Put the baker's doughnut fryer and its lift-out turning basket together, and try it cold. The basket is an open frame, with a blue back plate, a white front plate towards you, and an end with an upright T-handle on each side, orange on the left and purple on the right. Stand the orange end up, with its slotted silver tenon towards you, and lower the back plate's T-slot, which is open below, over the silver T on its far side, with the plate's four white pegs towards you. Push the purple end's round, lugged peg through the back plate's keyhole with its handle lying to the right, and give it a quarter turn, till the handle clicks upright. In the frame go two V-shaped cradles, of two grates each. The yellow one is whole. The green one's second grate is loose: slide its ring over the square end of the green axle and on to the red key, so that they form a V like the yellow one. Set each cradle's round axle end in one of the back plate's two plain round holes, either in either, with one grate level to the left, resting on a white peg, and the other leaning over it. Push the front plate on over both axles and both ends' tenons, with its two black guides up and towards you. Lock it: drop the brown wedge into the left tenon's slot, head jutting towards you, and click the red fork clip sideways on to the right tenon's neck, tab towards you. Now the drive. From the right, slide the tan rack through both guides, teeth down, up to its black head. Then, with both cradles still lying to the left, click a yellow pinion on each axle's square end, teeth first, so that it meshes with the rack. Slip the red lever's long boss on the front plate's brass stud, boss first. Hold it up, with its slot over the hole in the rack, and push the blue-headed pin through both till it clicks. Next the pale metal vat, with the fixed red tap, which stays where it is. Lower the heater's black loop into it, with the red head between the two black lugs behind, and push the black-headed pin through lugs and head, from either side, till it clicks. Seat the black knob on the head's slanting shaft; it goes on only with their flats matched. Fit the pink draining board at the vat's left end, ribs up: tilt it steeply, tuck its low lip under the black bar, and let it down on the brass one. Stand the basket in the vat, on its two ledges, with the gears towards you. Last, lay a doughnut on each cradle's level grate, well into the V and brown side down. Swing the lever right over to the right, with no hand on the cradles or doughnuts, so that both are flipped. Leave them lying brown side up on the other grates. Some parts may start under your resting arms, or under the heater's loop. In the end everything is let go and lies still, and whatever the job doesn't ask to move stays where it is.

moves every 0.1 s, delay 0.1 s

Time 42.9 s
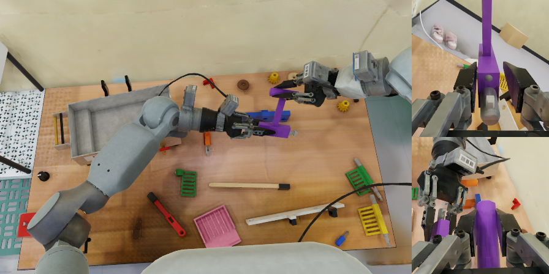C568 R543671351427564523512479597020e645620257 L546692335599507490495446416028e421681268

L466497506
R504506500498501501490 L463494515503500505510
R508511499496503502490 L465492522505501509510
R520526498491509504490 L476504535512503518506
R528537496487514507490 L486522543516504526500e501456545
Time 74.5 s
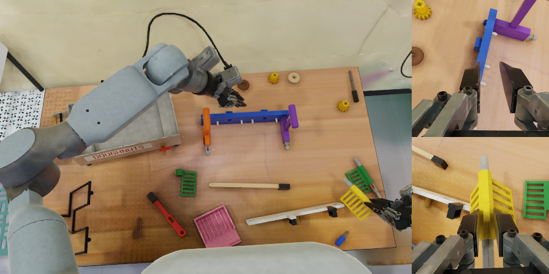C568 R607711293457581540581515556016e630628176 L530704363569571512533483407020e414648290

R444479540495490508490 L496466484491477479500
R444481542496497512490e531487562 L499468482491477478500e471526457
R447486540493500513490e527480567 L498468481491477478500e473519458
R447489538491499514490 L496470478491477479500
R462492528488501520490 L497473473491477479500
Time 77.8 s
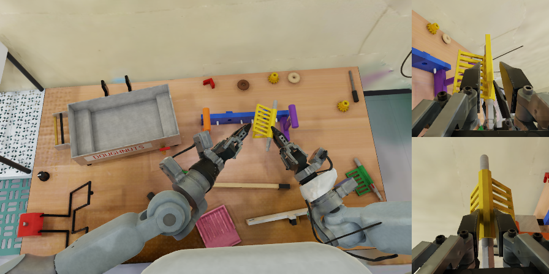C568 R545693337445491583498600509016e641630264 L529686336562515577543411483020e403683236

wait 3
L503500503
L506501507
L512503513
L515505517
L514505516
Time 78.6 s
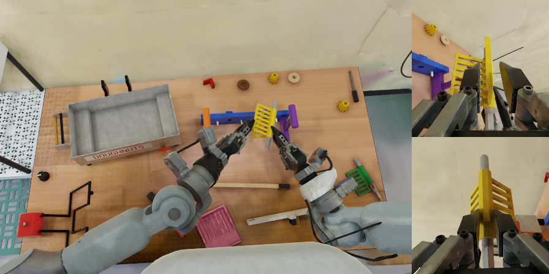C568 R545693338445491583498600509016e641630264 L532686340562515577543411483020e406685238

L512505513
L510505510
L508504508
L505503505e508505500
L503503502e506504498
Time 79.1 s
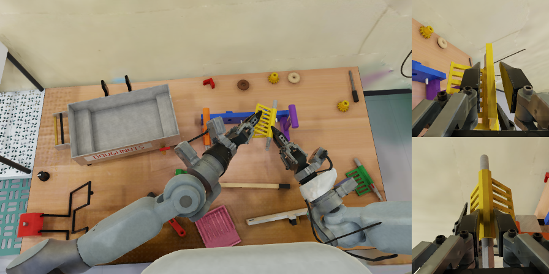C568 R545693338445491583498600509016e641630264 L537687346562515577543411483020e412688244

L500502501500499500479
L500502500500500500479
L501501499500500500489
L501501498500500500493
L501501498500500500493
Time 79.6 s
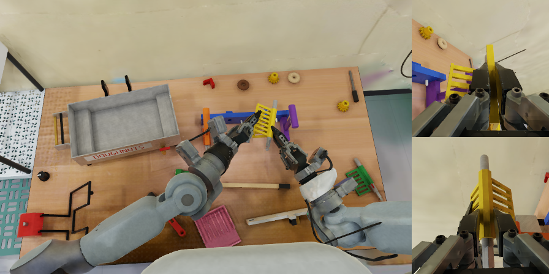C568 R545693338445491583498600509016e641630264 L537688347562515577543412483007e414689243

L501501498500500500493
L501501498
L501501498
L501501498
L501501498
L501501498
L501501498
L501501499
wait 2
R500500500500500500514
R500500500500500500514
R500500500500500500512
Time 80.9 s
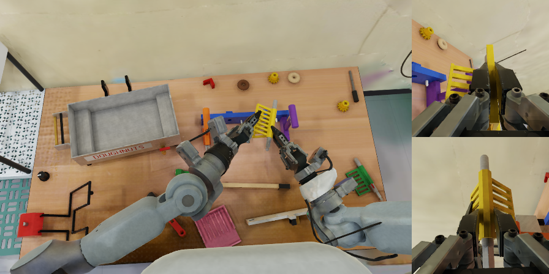C568 R545693338445491583498600509020e641630264 L538688347562515577543412482007e414689243

Re502503493
Re502503493
hold
hold
hold
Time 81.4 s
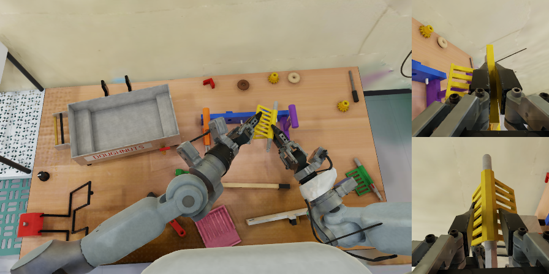C568 R545693338445491583498600510028e642630262 L538688347562515577543412483007e414689243

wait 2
R503501494
R506501489
R512503480
R516504473e509499472
R517497475501498497510e512490465 L494503498500500501493
R516487480502496495510 L488505497500499503493
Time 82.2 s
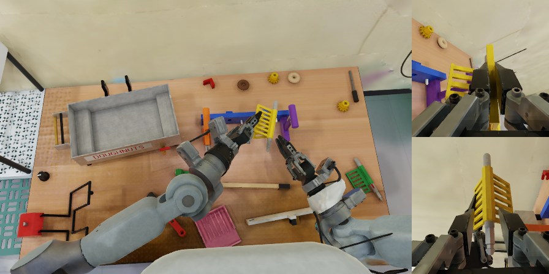C568 R550693329444491582499599510029e645628255 L537688347562515577544412483007e413689243

R509476502507490488507 L478517493500496512493
R502472521511484481500 L472526490500493518493
R501479534514482479500 L475534490499492524493
R500492537514482479500 L479538493499491528493
R499504536513482478500 L486538499500490528493e528515507
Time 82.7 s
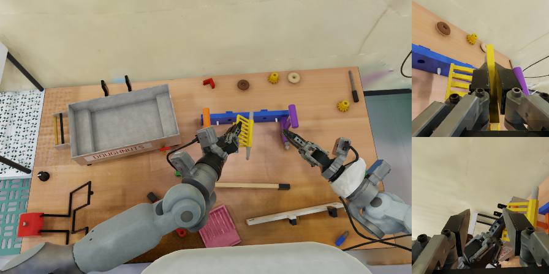C568 R551685333423497564520594528037e649618243 L524701344544533584571430491007e411687242

R498507534514481478500 L489541503500490529493e538520506
R498509531514482478500 L491546506498491525493
R498510530513482479500 L492545509499493521493
R497512527513481479500 L494533509500496514493
R497513527514481478500 L498523506499498507493e513506498
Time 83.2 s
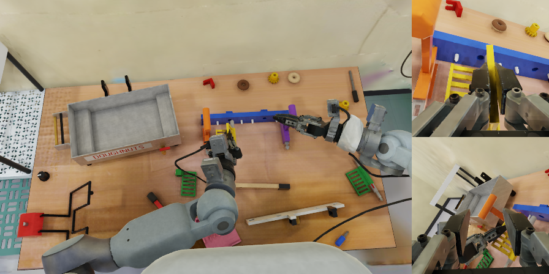C568 R547690345408519534537571560037e645619256 L518720347512547588594466505007e426694247

R497514525513482479500 L499510504500499503493e508504495
R496514524513481479500 L499505500
R495517522513481479500 L499502499
R495518522513481479500
R495522519512481479500
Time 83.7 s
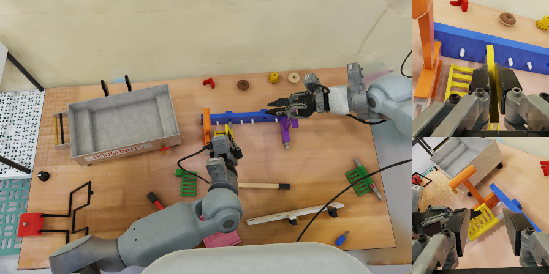C568 R544700355414550509531539587037e636617275 L518724348509548587595470506007e429695247

R495522519512481479500
R494526517513481479500
R493529516513481479500
R492533513511482481500
R492534511510484483500
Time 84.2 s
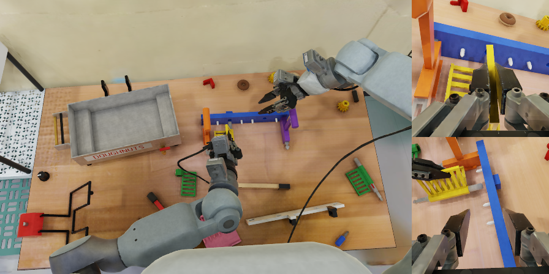C568 R541715363438578497507509599037e622613292 L518724348509547588595470506007e429695247

R495527507506490489500
R496518503503494494500
R500509502501498497500
R499503500
hold
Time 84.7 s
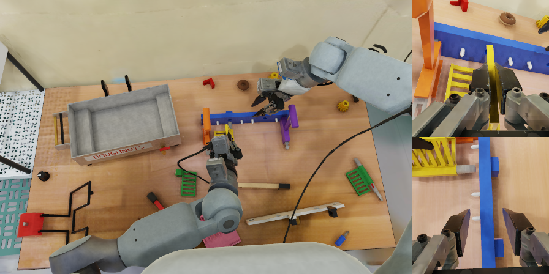C568 R539725365450587497494500600037e613613300 L518724348509547588595470506007e429695247

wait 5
R497506499
R494512499
R491518499
R490519499
R491516499
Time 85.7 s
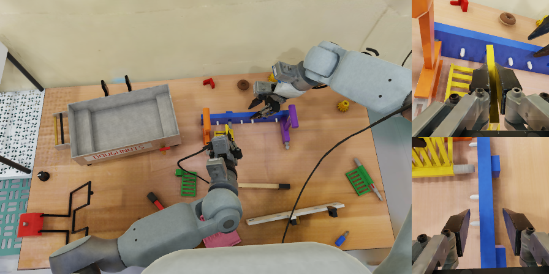C568 R536730365451587497494500600037e611615302 L518724348509547588595470506007e429695247

R492513500
R495508501
R497504500
R499501501501500500462
R499501501501500500462
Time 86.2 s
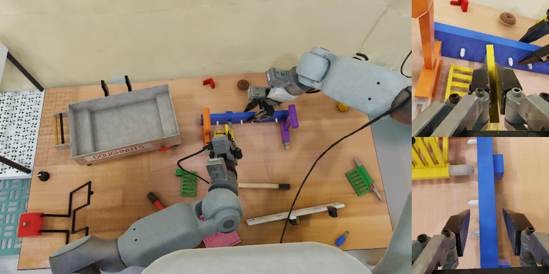C568 R533734365451587497494500600031e609618303 L518724348509547588595470506007e429695247

R499500499500500500474
R500500499500500500485
R500500499500500500485
R500501499500500500485
L500500503
L500499505
L500499507
L500498508
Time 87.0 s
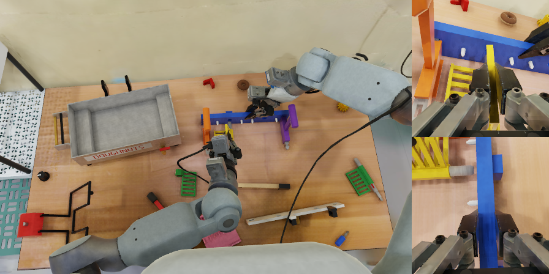C568 R533734365451587497494500600016e609618303 L518725349509548587595471506007e429695247

L500498509
L500498510
L499497512
R499500498 L499496513
R499500497 L498495513
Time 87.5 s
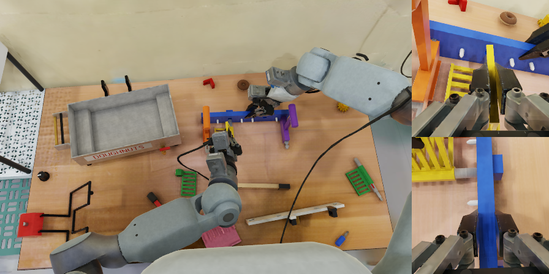C568 R534734366451587499495499600016e609618303 L519726352510549587595471506007e429695248

R498500496 L496495513
R497500494 L495495514
R497500493 L495494514
R496500492 L494494515
R495501491498498501490 L494494514
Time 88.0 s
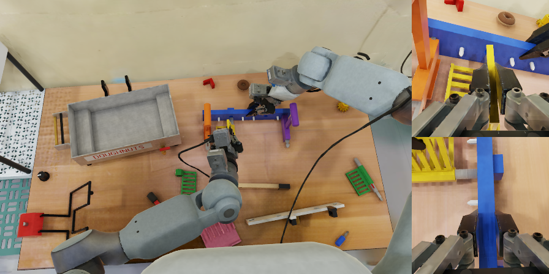C568 R535734368451587500497498600016e609617303 L519726354511549586595470505007e430695250

R495501491498497501490 L493494512
R494501490498497501490 L493494511
R494501489498498501490 L493494510
R494501489498498501490 L493494510
R494501489498498501490 L493495510
R494501489498498501490 L493495509
R494501489498498501490 L493495509
R494501489498497501490 L493494509
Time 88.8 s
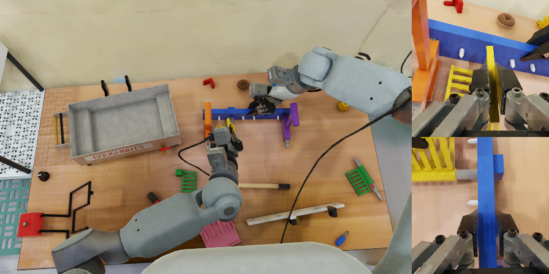C568 R535734368451587501497497600016e609617303 L519726355511549587595470505007e430695250

R494501489498497501490 L493494509
R494501490497498501490 L494495509
R494501490497498501490 L494495509
R494501490498498501490 L494495509
R494501490498498501490 L494495509
R494501490498498501490 L494495508
R494501490498498501490 L494494508
R494501490498498501490 L494494508
R494501490498498501490 L494494508
R494501490498498501490 L494494508
R494501490498498501490 L494495508
R494501490498498501490 L495496505
R494501490498498501490 L496496503
R494501490498498501490 L497497502501499500493
R495501490498498501490 L498498500
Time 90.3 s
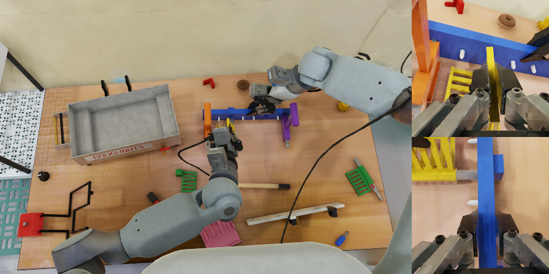C568 R535734368451587500496498600016e609617303 L519726355510549587595470505007e430695250

R495501490498498501490 L499498499
R495501491 L500499498500500500493
R496501492 L500498499
R496501493 L500498500
R496500494 L500498501
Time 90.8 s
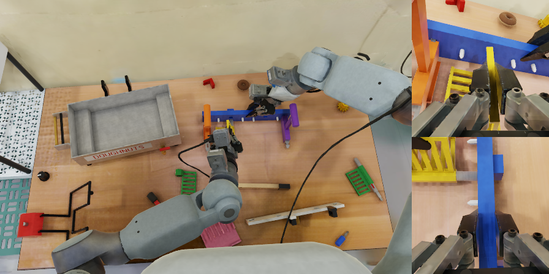C568 R534734367451587499496498600016e609618303 L519726354510549587595471505007e430695249

R496500494 L500498501
R496501494 L500497501
R496501494 L500497502
R496500494 L500498502
R496500494 L500498502
R496501495 L500497502
R496501495 L500497502
R496500494 L500497502
R496500494 L500498502
R496501495 L500498502
R496501495 L500497501
R496500494 L499496500
R496500494 L499496499503500500493
R497501495 L499495497504500500493
R497501496 L499494497505499500493
R498501496 L499494496505499500493
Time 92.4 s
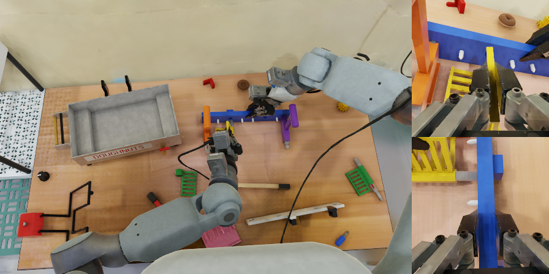C568 R534734366450587499495499600016e609618303 L519726352510546588596471505007e429695248

R498501497 L500497497
R498500497 L499498497502500500493
R498500498 L499497496503499500493
R498500498 L500498497
R498500499 L501501497
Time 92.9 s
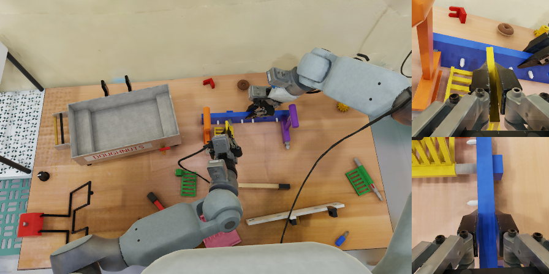C568 R534734365450587498495499600016e609618303 L518723351508540591596471504007e429695247

L501501498
L501501498
L501501498
L501501499
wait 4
L501500497
L500500496
L500500495500499500493
L499499495
L501500498
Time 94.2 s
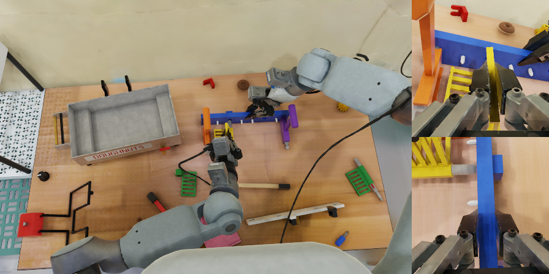C568 R533734365450587498494500600016e609618303 L518724350507541591596471505007e429695246

L501499502
L500499505
L500499508
L499499510
L499499510
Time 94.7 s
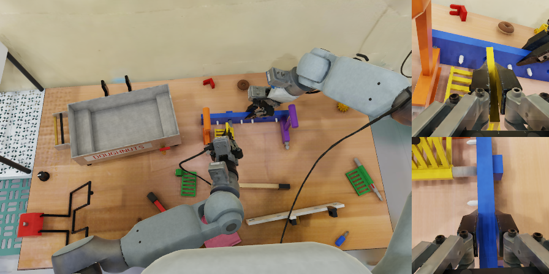C568 R533734365450587498494500600016e609618303 L518724351507541591596471505007e430695247

L499499511
L498499512
R499500496 L498499512
R499500495 L497499512
R498500493 L497499512
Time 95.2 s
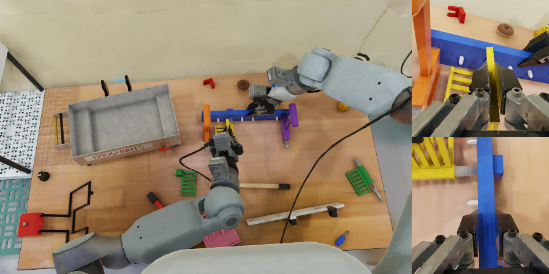C568 R534734367450587500496498600016e609618303 L519724353508541591595471505007e430695248

R497500492 L496499512
R496500491 L495499512
R495500490498498500490 L495500510
L499500504
hold
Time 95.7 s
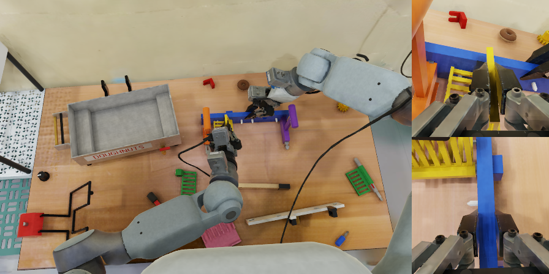C568 R533734365450587498495499600016e609618303 L518724357507540591596471505007e431695250

hold
hold
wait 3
L501500500500499500522
L501500500500499500522
L499500500500500500518
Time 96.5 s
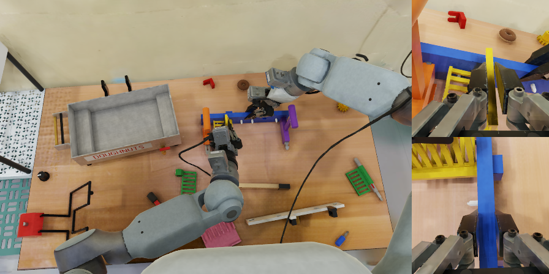C568 R533734365450587498494500600016e609617303 L518724357507541591595471506016e431695250

L497501500500500500505
L497500500
L497500500
L497500500
L498500500
L498500500
L498500500
L498499500
L498499500
L498500500
hold
L498500500
R500500501500500500523 L498500500
R500500501500500500523 L498500500
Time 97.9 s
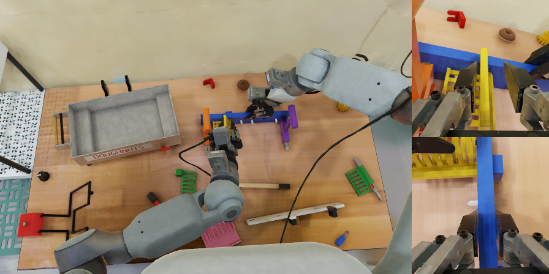C568 R533734365450587497494500600017e609617303 L518724358507541591595471505028e431695250

R500500501500500500519
R500500501500500500506
hold
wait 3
R503495500 L499497493
R506489500 L499494487
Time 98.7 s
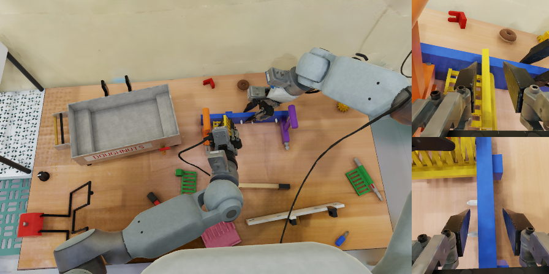C568 R533734365451587497494500600037e609617303 L517723357507541591595471506028e430695250

R513478501 L500489476
R517471502 L500486468
R519466508501503501478 L502472474498510504500
R519464512502505502478 L503459483496520508500e469486501
R528458512504510504484 L502447497498524509500e465479511
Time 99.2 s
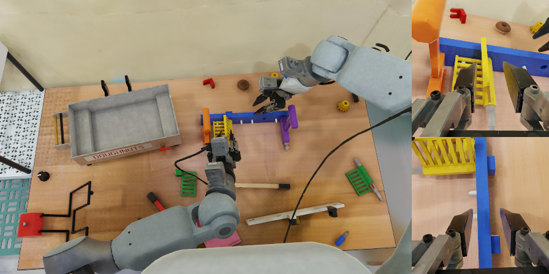C568 R541722367450587499496499600025e616611298 L517716346513545589597476498028e424693247

R536453511506515505495 L502448502498524509500
R546457500507520507500 L500467507500517507500
R548463488508522508500 L500487509501510504500
R551474474508524509500 L501503503499504502500
R547481467509525510500 L499501503
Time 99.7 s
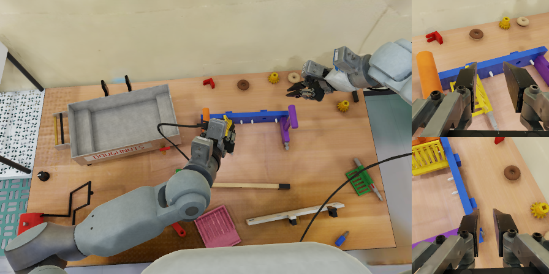C568 R564702369445579527530489595015e636606272 L518702347533551580594487469028e411684253

R546490460509526511500 Le496493508
R544494457509526511500 Le494491510
R543499455509526510500
R541502455509525510500
R539508453508522509500 L500502500
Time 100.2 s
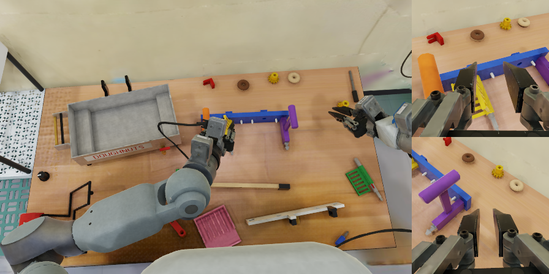C568 R592698351455562565574484566015e649618222 L518701347533551580594487469028e410681256

R540511453507520508500 L500502500
R539515453505516506500 Le496495505
R539518453504513505500 Le496494505
R539522452502508503500
R540527451e480501467
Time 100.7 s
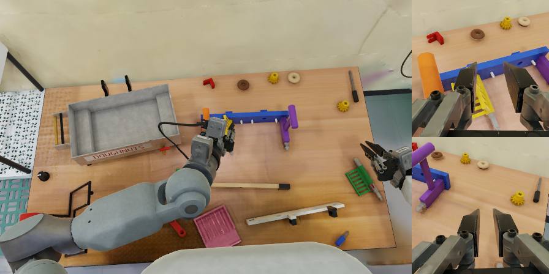C568 R613705328470549582591488540015e640623188 L518702347533551580594487469028e409680257

R540530451e483502475
R540532452
R535537452
R533541452
R526539459 Le497495504
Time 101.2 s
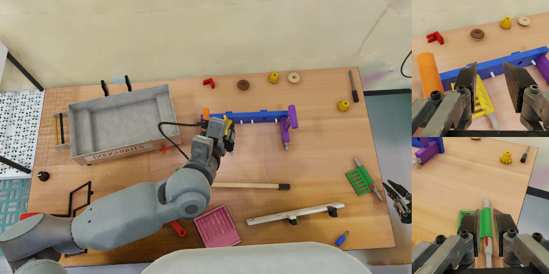C568 R630720305470549582591489540015e633624178 L518702347533551580594487469028e409680257

R521536465 Le496495504
R512526477
R508518485
R503507495e494511495
R502503498e494508495
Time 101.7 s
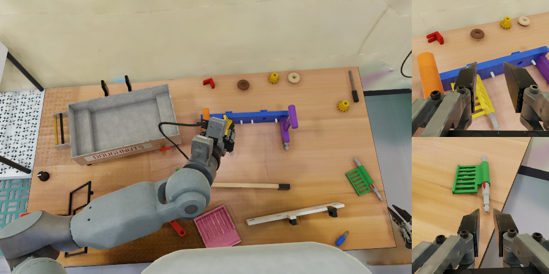C568 R637734292471550582591489539015e631629177 L518702347533551580594487469028e408679258

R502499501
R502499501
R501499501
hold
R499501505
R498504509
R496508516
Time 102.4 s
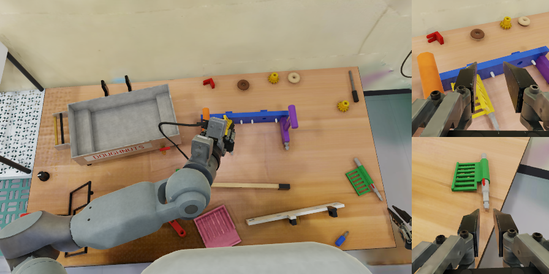C568 R637734292471550582592489539015e630632176 L518702347533551580594487469028e408679258

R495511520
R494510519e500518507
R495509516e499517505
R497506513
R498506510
